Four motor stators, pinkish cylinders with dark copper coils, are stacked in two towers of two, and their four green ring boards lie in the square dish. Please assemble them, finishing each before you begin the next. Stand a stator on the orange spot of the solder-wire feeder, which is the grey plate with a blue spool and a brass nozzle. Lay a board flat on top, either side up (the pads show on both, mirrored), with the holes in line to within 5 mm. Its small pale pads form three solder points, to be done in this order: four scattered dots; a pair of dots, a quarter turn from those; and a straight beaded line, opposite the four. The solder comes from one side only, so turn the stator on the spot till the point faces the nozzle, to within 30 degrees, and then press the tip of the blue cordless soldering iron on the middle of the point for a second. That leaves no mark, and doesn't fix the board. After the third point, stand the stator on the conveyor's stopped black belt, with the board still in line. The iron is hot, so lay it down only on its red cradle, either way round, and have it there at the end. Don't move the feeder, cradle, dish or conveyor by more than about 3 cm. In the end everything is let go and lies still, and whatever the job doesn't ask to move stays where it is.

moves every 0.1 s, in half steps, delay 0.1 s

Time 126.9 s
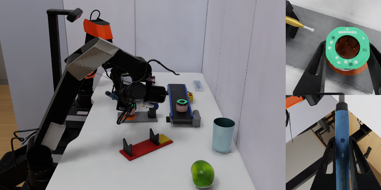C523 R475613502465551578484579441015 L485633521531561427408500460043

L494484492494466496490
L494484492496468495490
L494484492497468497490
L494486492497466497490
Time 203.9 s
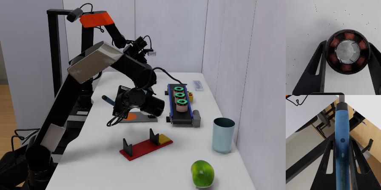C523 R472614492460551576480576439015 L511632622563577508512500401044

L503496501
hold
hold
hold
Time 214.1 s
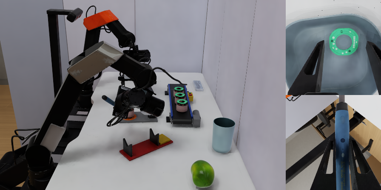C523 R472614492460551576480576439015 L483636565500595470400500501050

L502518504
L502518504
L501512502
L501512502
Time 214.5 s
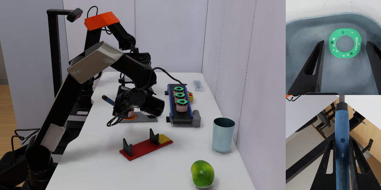C523 R472614492460551576480576439015 L483639565500595470400500501050

L500514500
L500516500
L500512500
L499510503
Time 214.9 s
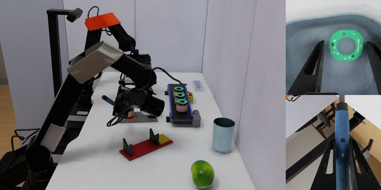C523 R472614492460551576480576439015 L484640565500595469400501501050

L499510503
L499510503
L499510503
L497510503
L497510503
L497510503
L499510503
L499510503
L497510503
L497510503
L497510503
L499510503
L499512503
L497514503
L497514503503500501495
L497514503503500501495
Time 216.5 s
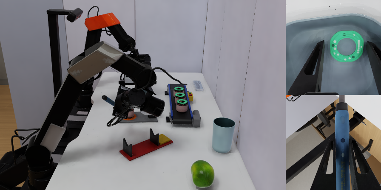C523 R472614492460551576480576439015 L484641564501595468400501501048

L500514504503500503490
L502514504505500502490
L502514504504500500490
L502514506504500500490
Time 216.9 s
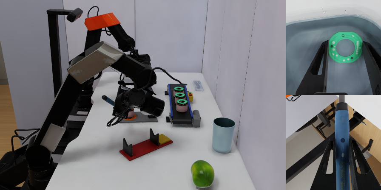C523 R472614492460551576480576439015 L483641564500594467400501501040

L502514506504500500495
L502514506504500500495
L502498506504500500495
L502484506504500500505
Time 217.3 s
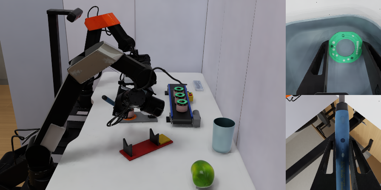C523 R472614492460551576480576439015 L483641564500594467400501501039

L502460506
L503440501
L506454499
L506476499
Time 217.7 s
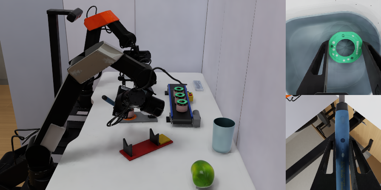C523 R472614492460551576480576439015 L483633565499595469400499502039

L503492501
hold
hold
hold
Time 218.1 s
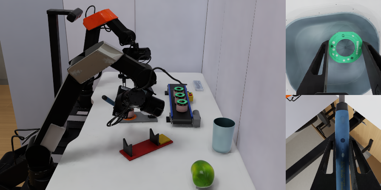C523 R472614492460551576480576439015 L483633565499595469400500502039

hold
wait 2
L501496482500502500500
L503492466500504500500
L504486442500510500500
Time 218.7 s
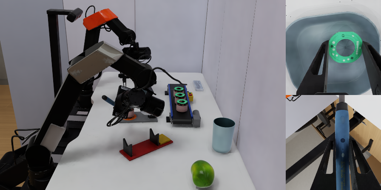C523 R472614492460551576480576439015 L484631563500595469400501502039

L500486428501512502500
L501492441501510502500
L501494441501510502500
L500490433503512501500
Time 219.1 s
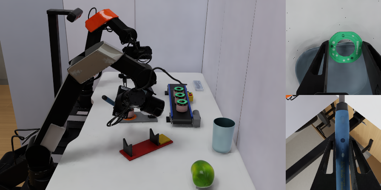C523 R472614492460551576480576439015 L484628553499595469400501507039

L501488426500514500500
L500490424501514502500
L500490424502512504500
L501492426501512502500
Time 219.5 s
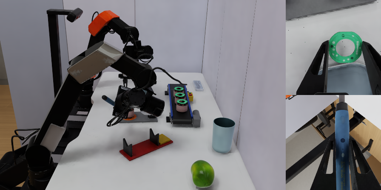C523 R472614492460551576480576439015 L485624540496595469401501515039

L501500430503510501500
L498504440503510501500
L498506449501508502500
L499506461502506504500
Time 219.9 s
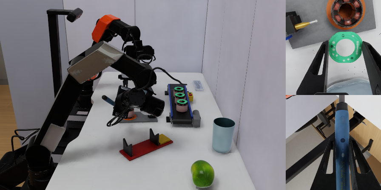C523 R472614492460551576480576439015 L486622528495595469402502521039

L497510468
L495514472501504502500
L492514477
L492510482
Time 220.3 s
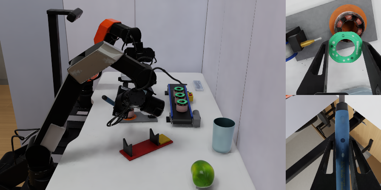C523 R472614492460551576480576439015 L485623523493595470403501524039

L494508485501502502500
L493512490
L492516492
L491516493
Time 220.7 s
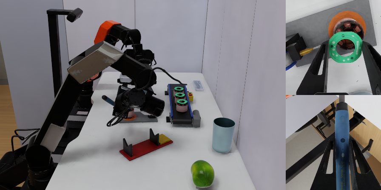C523 R472614492460551576480576439015 L485624521493595470403500525039

L492510497
L495502498
hold
hold
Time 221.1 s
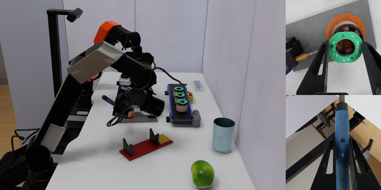C523 R472614492460551576480576439015 L484626520492595471403500525039

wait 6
L497506499
L495512498
L496510500
L498508501
L500508500
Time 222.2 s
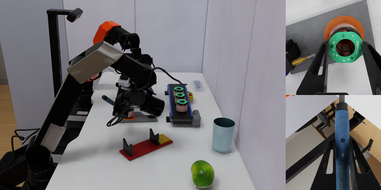C523 R472614492460551576480576439015 L483627520492595471403500525039

L498508501
L498508501
L500504500500500500532
L500500500500500500532
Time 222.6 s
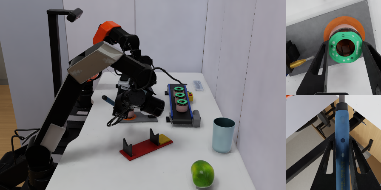C523 R472614492460551576480576439015 L483629520492595470403500525049

L500500500500500500521
hold
hold
hold
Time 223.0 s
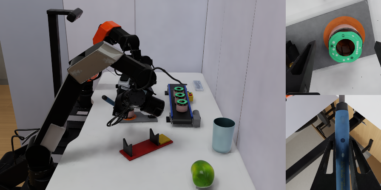C523 R472614492460551576480576439015 L483629520492595470403500525070

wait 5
L500498500497494499500
L500496500494486501500
L500490500490476502500
L501486502486468502500
L501486502483466501500
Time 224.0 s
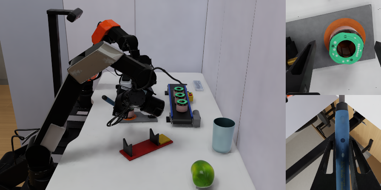C523 R472614492460551576480576439015 L483629519496594466401500511070

L497484503482466499500
L499486503481466497500
L500488504483466496500
L497490503485466495500
